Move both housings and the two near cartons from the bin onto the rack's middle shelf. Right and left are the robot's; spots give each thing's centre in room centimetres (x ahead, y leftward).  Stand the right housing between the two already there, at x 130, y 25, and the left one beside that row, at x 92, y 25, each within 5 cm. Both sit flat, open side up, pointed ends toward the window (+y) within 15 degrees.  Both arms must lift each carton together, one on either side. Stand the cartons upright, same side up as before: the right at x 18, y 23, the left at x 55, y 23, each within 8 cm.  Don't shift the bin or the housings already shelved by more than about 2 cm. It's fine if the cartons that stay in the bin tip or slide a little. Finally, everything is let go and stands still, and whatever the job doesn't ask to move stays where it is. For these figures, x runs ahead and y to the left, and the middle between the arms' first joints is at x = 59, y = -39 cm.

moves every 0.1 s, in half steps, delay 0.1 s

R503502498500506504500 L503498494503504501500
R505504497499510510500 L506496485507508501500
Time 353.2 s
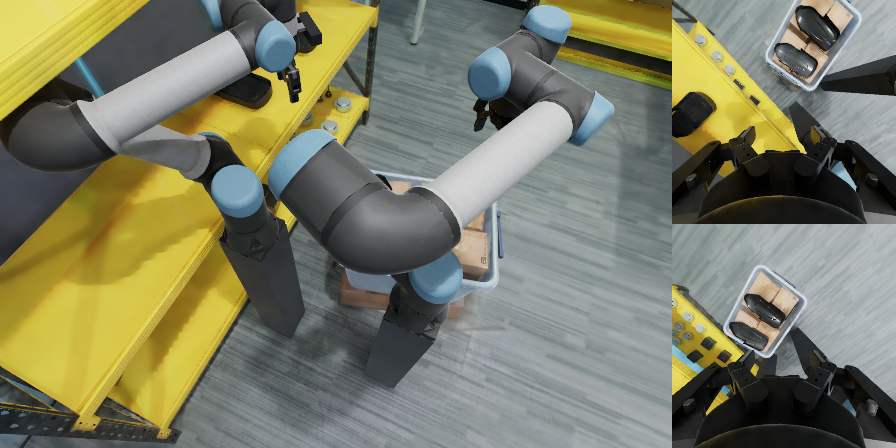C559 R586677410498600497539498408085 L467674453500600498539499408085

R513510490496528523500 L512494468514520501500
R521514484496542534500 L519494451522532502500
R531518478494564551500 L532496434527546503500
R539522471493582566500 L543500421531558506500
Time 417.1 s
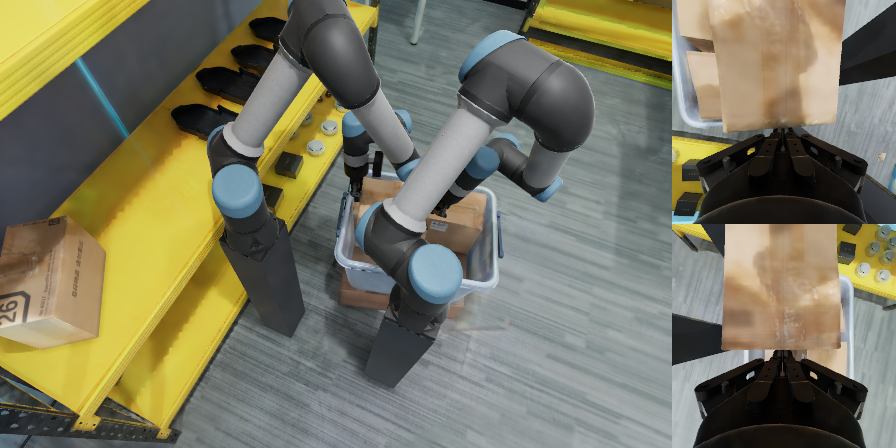C559 R575771424476597510519495598001 L515771436506598479482481404001

R496492500 L508496498
R496494500 L506496499
R496494500 L506496499
R496494500 L506496499
R496494500 L506498499
R496494500 L508498498
R496494500 L508498498
R496494500 L508498498
R496494500 L508498498
R496494500 L506498499
R494482501 L505486502500502496499
R493470504 L505472504
R490434508502502503499 L502436512500504496499
R486402512502504503499 L499404519500506496499
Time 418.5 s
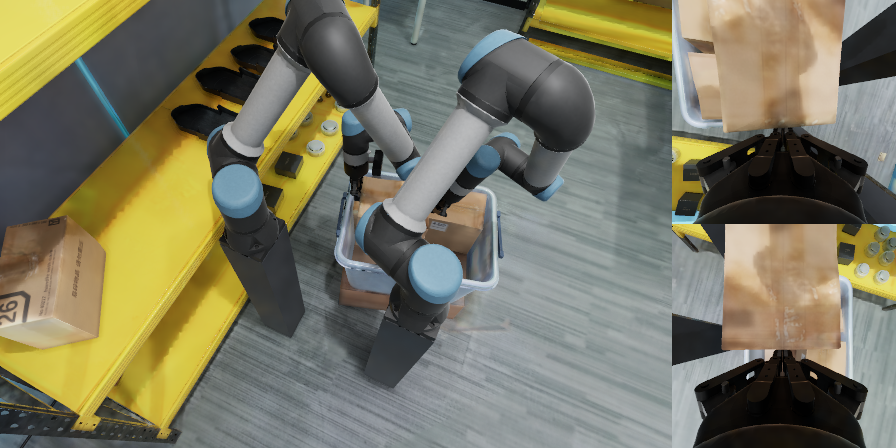C559 R575769424476596510519495598001 L515769436507598479481481404001

R477360524501508506499 L494364538499508494499
R472330536501510506499 L487334555499512494499
R461318558501516506499 L480320587498516492499
R452314575501520506499 L473318613498520492499
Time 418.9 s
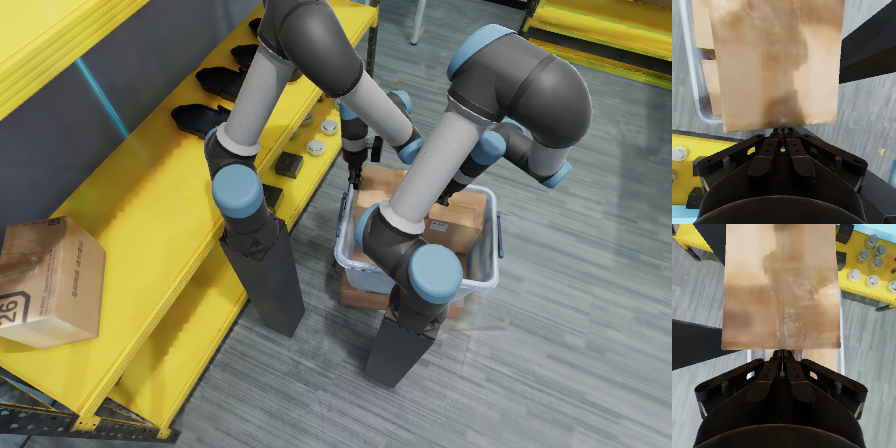C559 R573753427474596511523495597001 L513753441507597479478481404001

R441330596502524503499 L468332644498524492499
R433346615501526502499 L464350666498526492499
R423368629502528499499 L456372684498528492499
R416386641501530497499 L451390696499530494499
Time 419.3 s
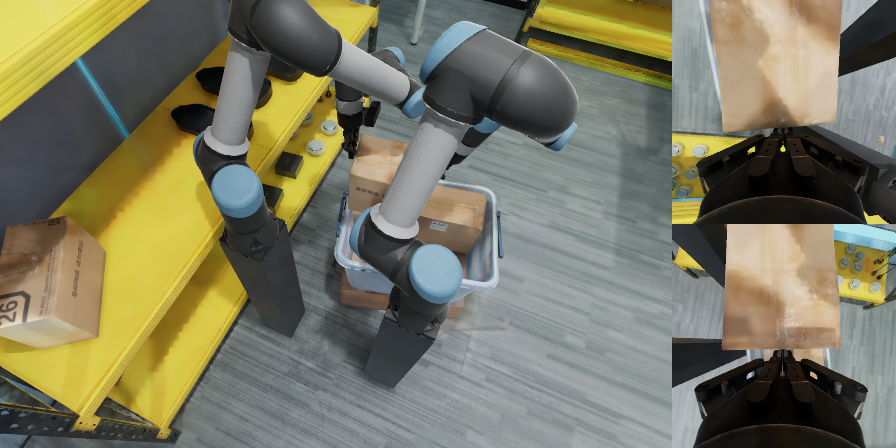C559 R567734439475596514533495594001 L509733459507597477468481407001

R404402649500530496499 L442408704499530494499
R396414654500530496499 L435422708498530497499
R379422654498530497499 L420430707498530497499
R367428652499528498499 L408434702498530497499
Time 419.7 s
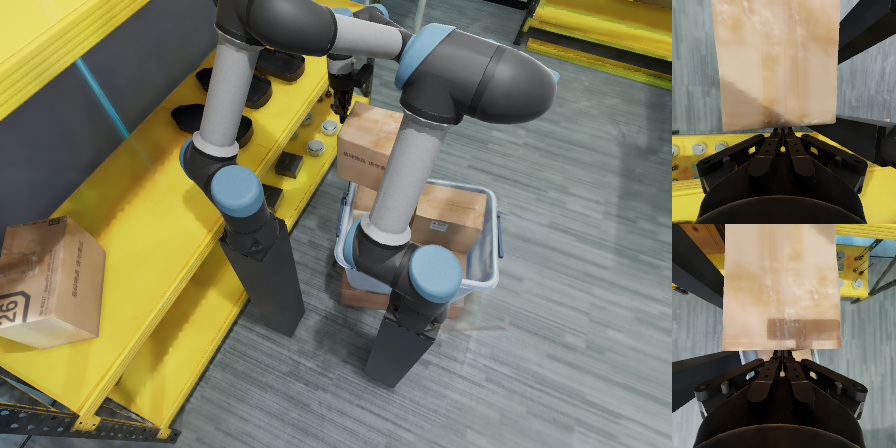C559 R556723457479596516545495589001 L502722483506597476457481412001

R349428643500524500499 L389432687499526498499
R333426636500522500499 L371430672499524498499
R317420620501516502499 L349426648497518499499
R303416607502512503499 L333422627497514499499
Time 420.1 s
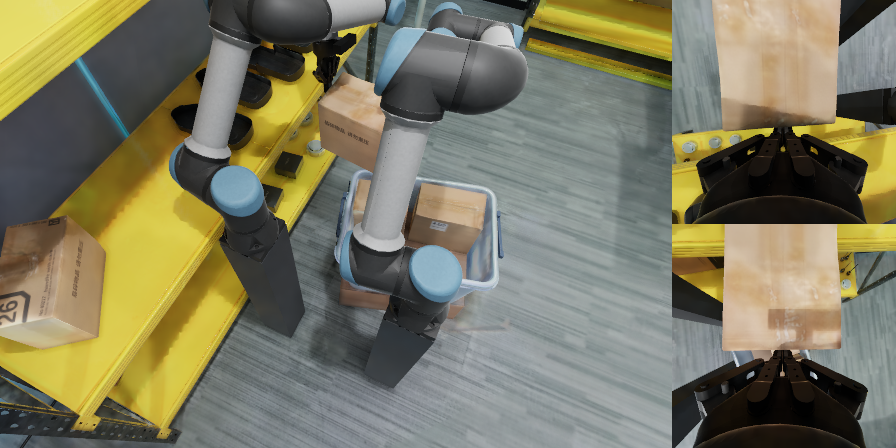C559 R539715474482597518554495584001 L487714506504597476448481417001

R293414589505508504499 L318420601497510499499
R286414575505506504499 L307418582497508499499
R280418560506502506499 L298422560
R277422551507500508499 L290428546497502499499
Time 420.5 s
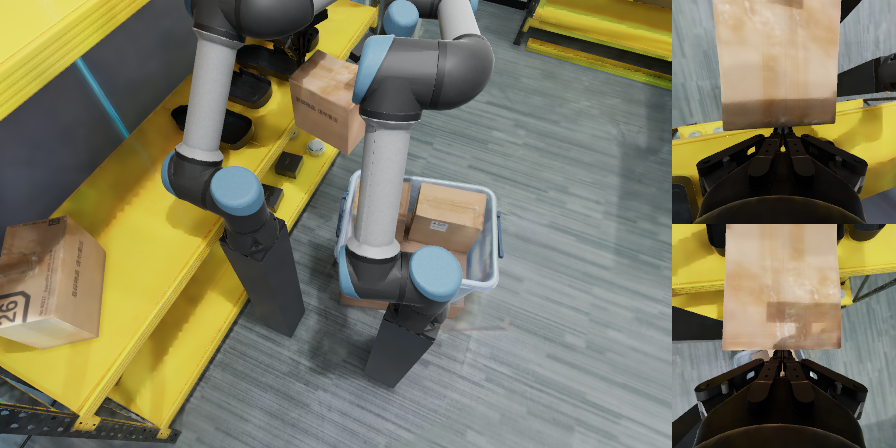C559 R515705484481596519557495582001 L465704519503597476445481419001

R273434536508496510499 L285440528497498499499
R271446529509494511499 L280450515
R272460517509490511499 L277464498496492497499
R273472507509488511499 L274476484496490497499
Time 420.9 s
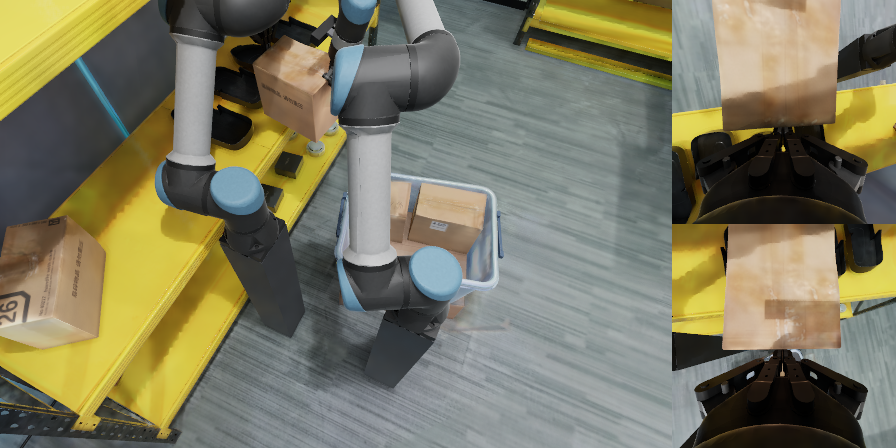C559 R489697489478595521556495582001 L438697523503597476445481418001

R276484496508484514499 L276488467495486496499
R279492485508482514499 L276494455496484493499
R285496475508480514499 L281498439495482491499
R289498466509478516499 L283500426495480491499
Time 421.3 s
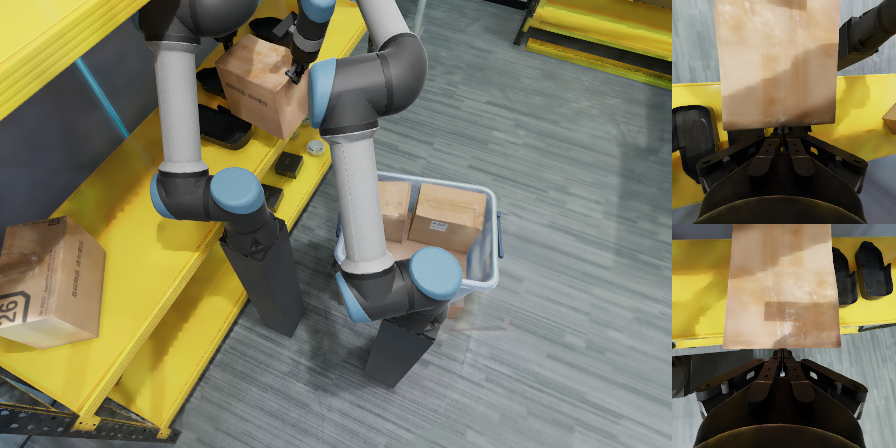C559 R463696488472593522551495586001 L410695519506597475450481415001

R297500455509476516499 L288502410495476491499
R302500448509474516499 L292502398494476490499
R309500439509474516499 L299502385494474490499
R314498432509472516499 L305500375494472490499
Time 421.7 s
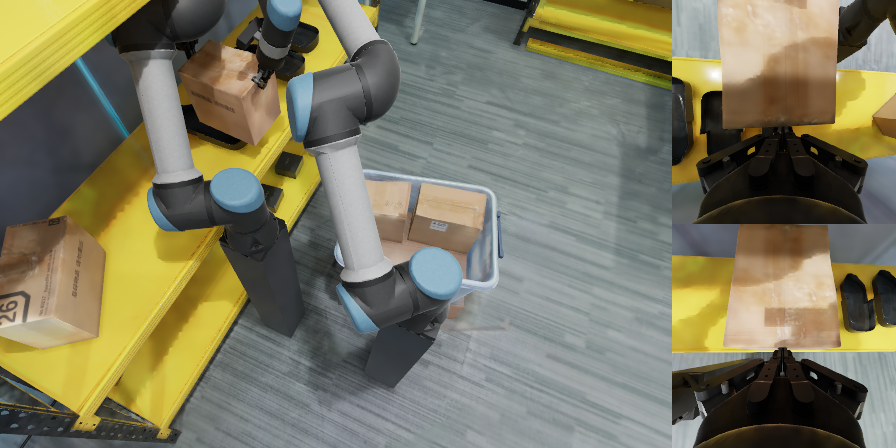C559 R440696483464591522543495590001 L384695509511596475458481411001

R322498422507470517499 L314500363494470490499
R329498414507470517499 L323500354494470490499
R338500407506468515499 L332502342496468489499
R346500400505468513499 L341502332495468487499
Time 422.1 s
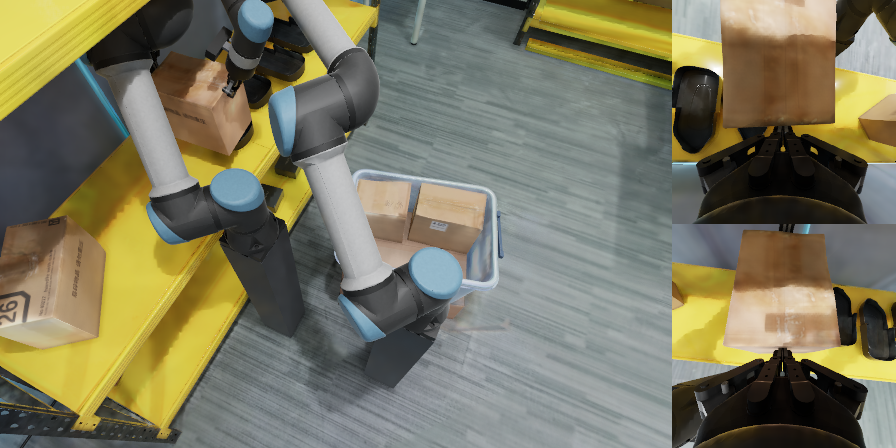C559 R419696473457588519532495594001 L361696493518595475469481407001

R358508391504466511499 L354510323495466487499
R365514388503464510499 L363516315497464486499
R376526384501462506499 L377530307498462488499
R386538380502462503499 L388542302499462489499
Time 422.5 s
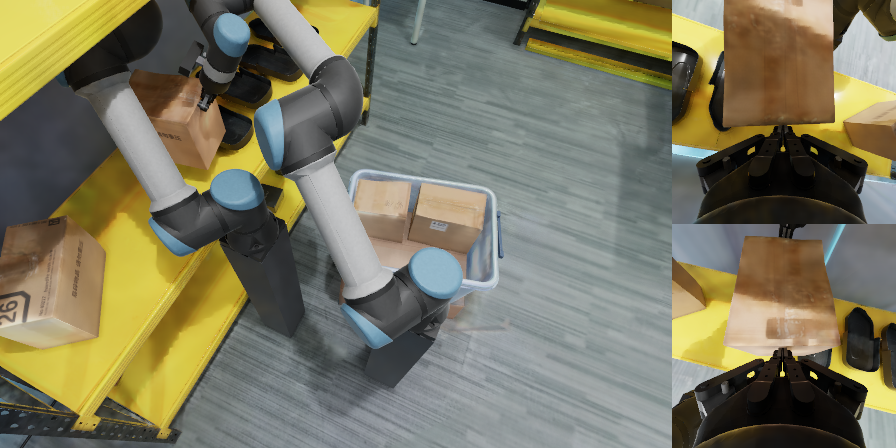C559 R403698461451586514519495598001 L342697472525594477482481403001

R394548378500462500499 L401554301498462492499
R402556376501462497499 L412562300499462494499
R413560379500464496499 L425564306500464496499
R421562382502464495499 L433566313499466498499
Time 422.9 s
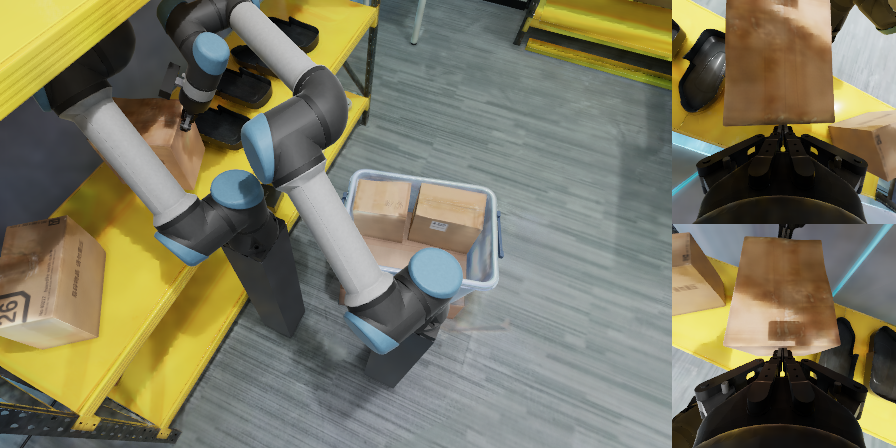C559 R391704446450587506504495600001 L330703448531593481497481402001

R433562395502468495499 L448568337499472498499
R441564407502472495499 L458570359500476500499
R457566430501480497499 L472572396499482498499
R468568451501486497499 L484572429499488498499
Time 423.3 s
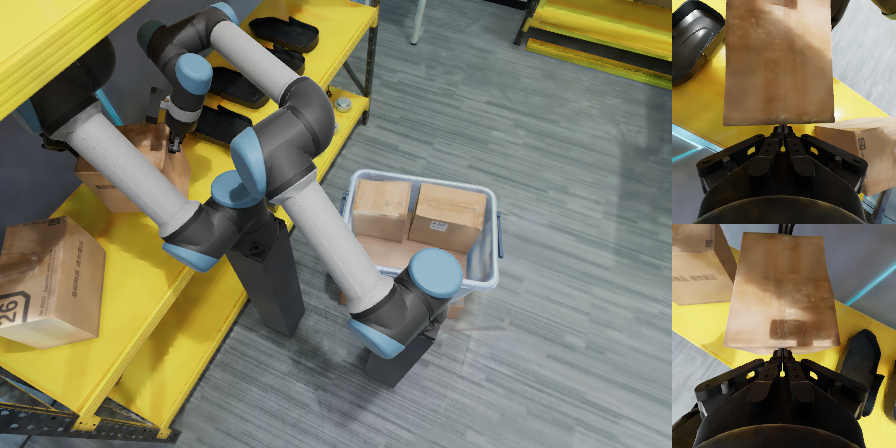C559 R384712435452588500492495600001 L323711429532594485509481402001

R478562469500492500499 L494566456499492498499
R485554481 L500558475
R489540488 L502544487
R491530491 L503534494
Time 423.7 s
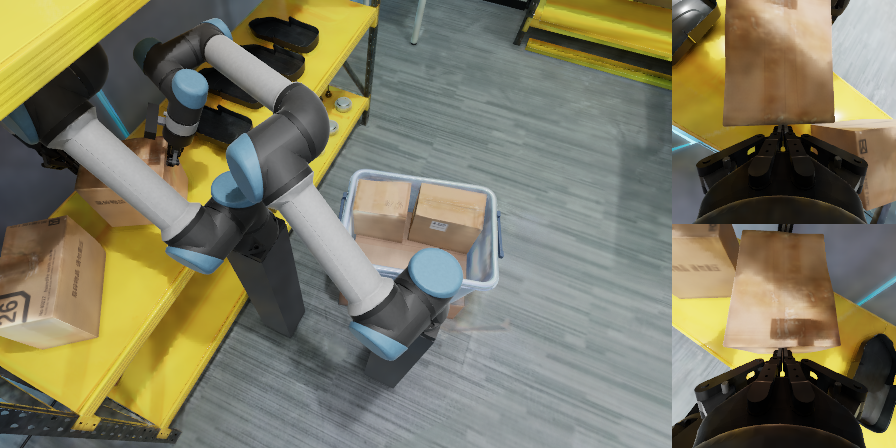C559 R382719432453588499489496599001 L321718424532594486512481403001

R494518494 L503522496
R499510494 L499516498
R507506496 L492510498
R515502498 L485508497
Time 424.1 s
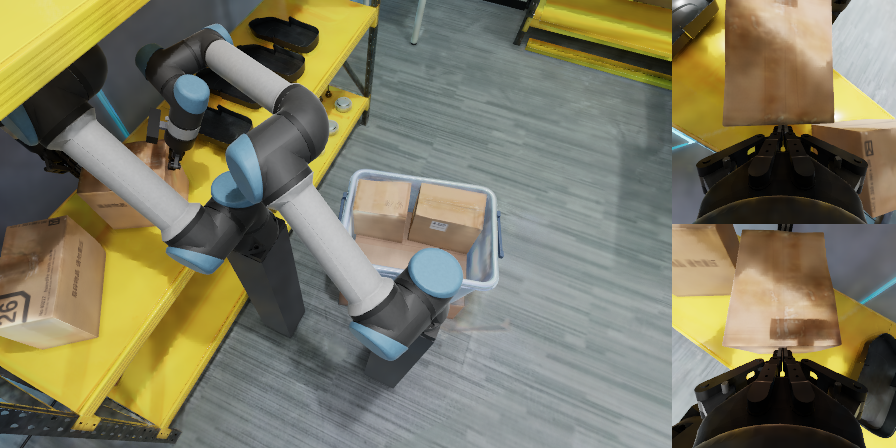C559 R382721431453588498489496599001 L321720423532594486513481403001

R518498499 L485506497
R517494502 L485504497
R514492504 L489504497
R509492504 L492504498
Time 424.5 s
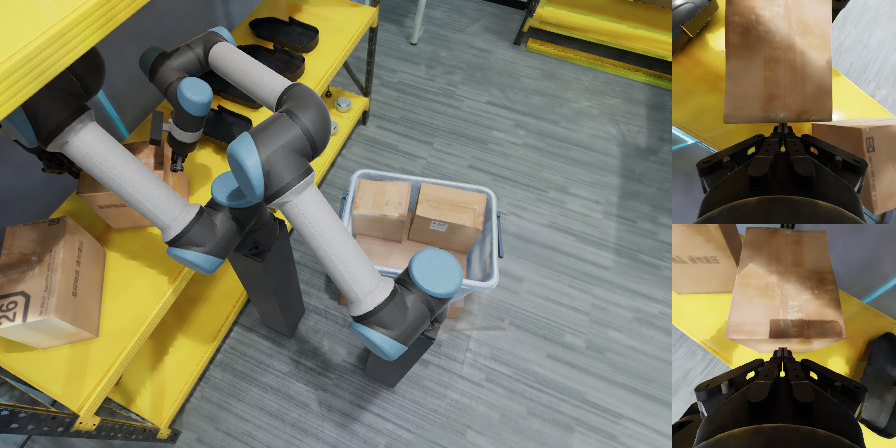C559 R384722430453588498488496599001 L319720423533594486512481403001

R506490506 L496504497
R505490504 L497504499
R503490505
R502492503
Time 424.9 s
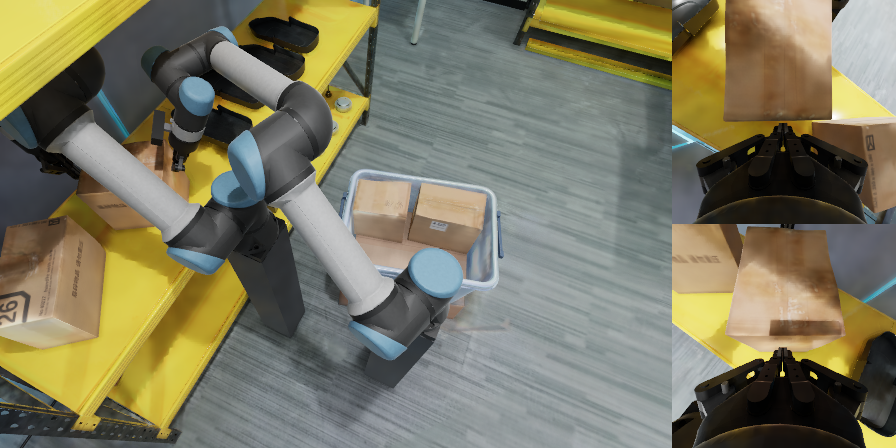C559 R385722431453588498488496599001 L318720423533593486512481403001

R501496502
hold
hold
hold
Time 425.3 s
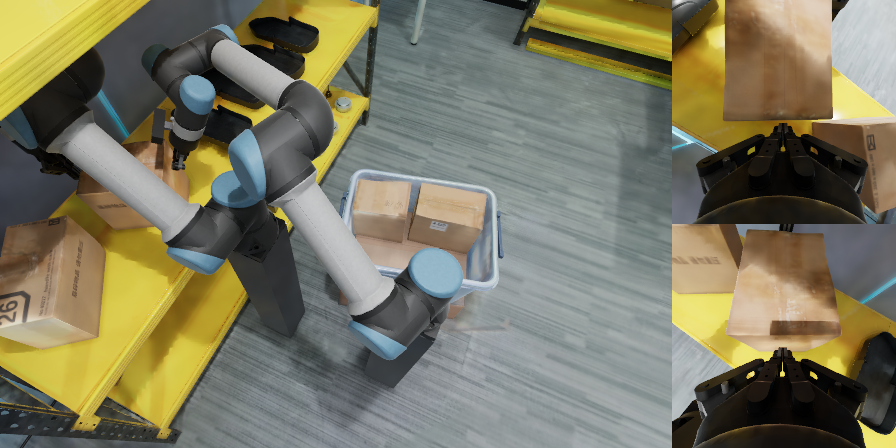C559 R385721431452588499488495599001 L318721423533593486512481403001

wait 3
R500494500 L499490498
R502486499 L499482498
R502464499500500500540 L499460498500500500540
R500442500500500500540 L497438499500500500540
R500420500502500499540 L498418501500500500540
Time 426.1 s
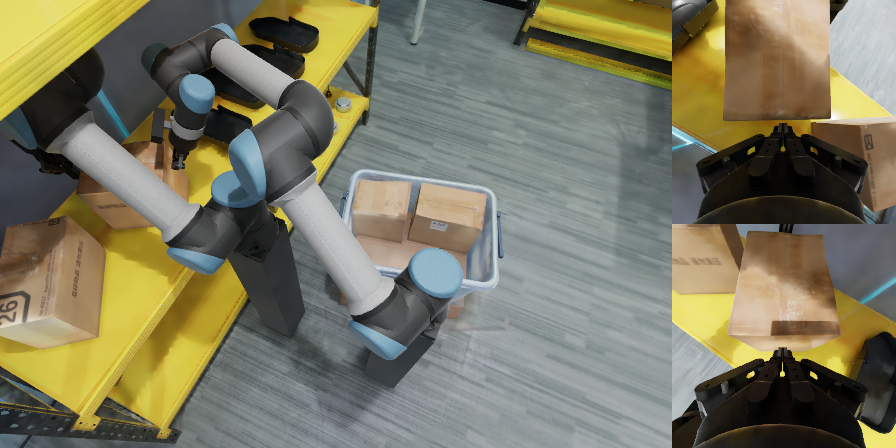C559 R385719431453588498488495599001 L318719423534593486512481403001

R499404503502500499540 L498402501501500502540
R501406502502500499540 L500404500501500502540
R500410500500500500540 L500408500501500502540
R499430498500500500540 L500428500501500502540
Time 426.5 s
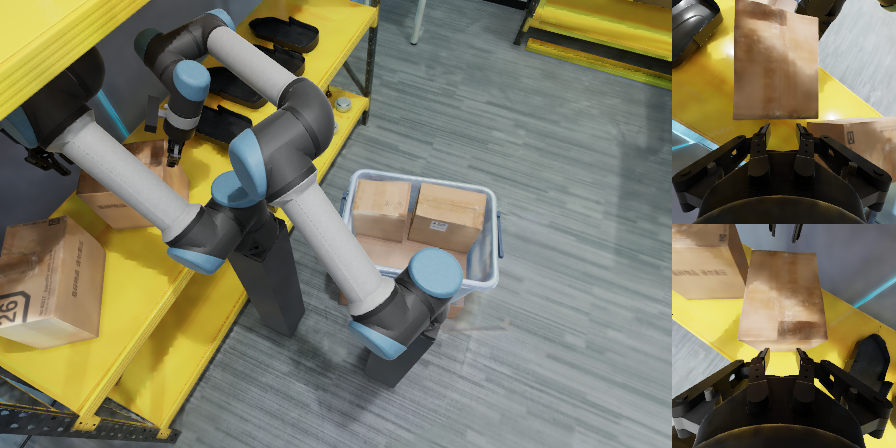C559 R385709431453588499488495599041 L318708423534593486512480403041

R499448498500500500540 L500446500501500502540
R499468498500500500531 L500464500501500502539
R499482498500500500517 L500478500501500502527
R499492498500500500505 L500486500501500502512
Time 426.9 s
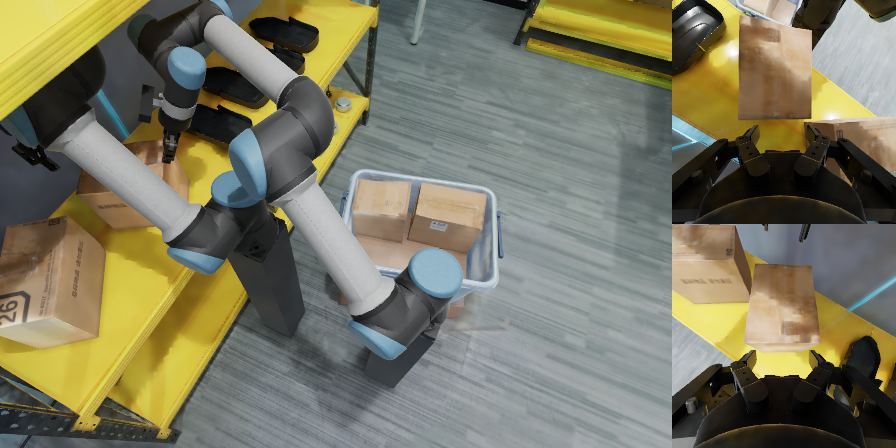C559 R385702431453588499488495599081 L318703423534593486512480403081

L500490500
L500492500
L500494500
hold
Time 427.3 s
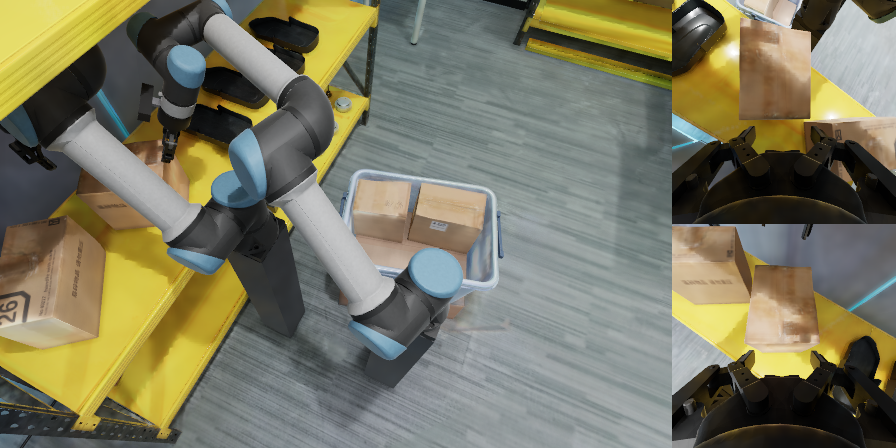C559 R385702431453588499488495599085 L318702423533593486512481403085

hold
hold
hold
hold
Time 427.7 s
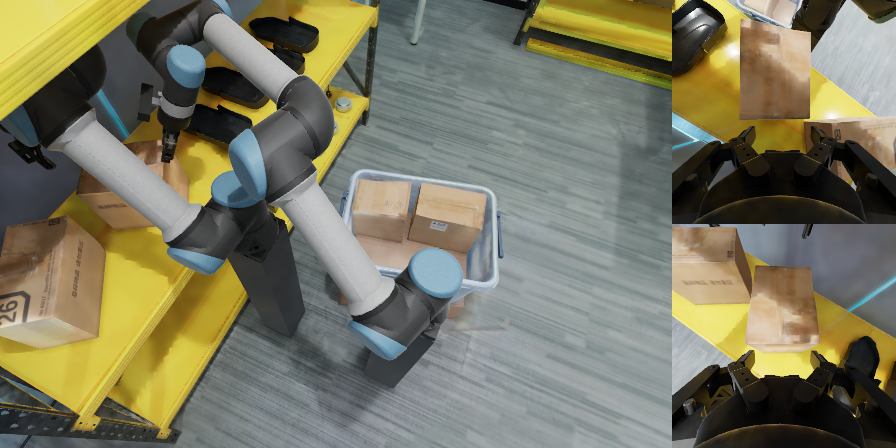C559 R385702431453588499488495599085 L318701423533593486512481403085

hold
hold
hold
hold
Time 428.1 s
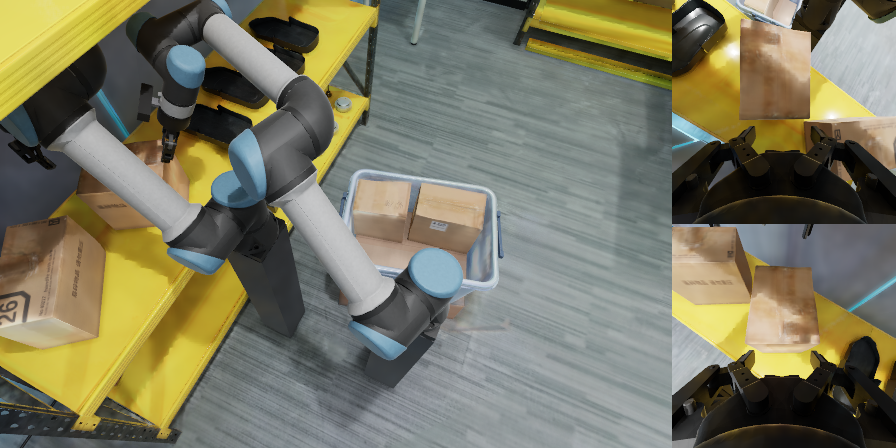C559 R385702431453588499488495599085 L318701423533593486512481403085

hold
hold
hold
hold
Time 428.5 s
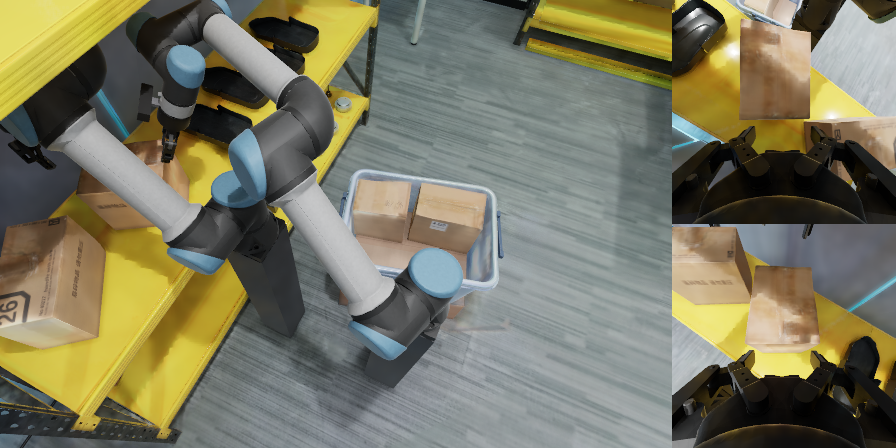C559 R385702431453588499488495599085 L318701423533593486512481403085

hold
hold
hold
hold
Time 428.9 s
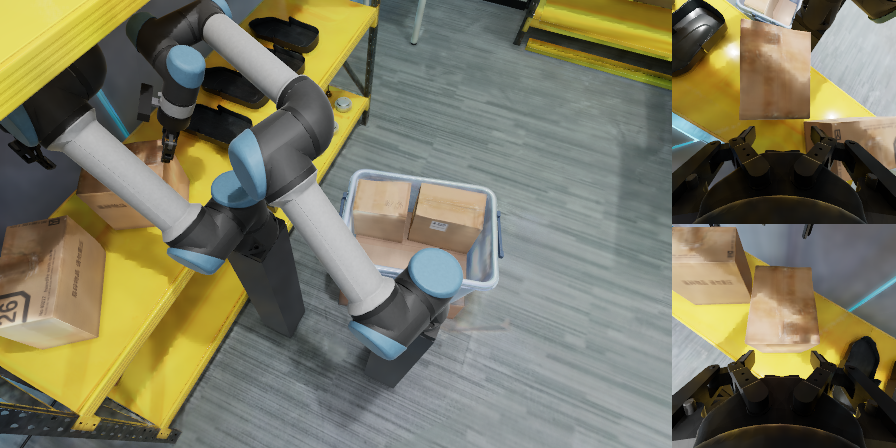C559 R385702431453588499488495599085 L318701423533593486512481403085

done
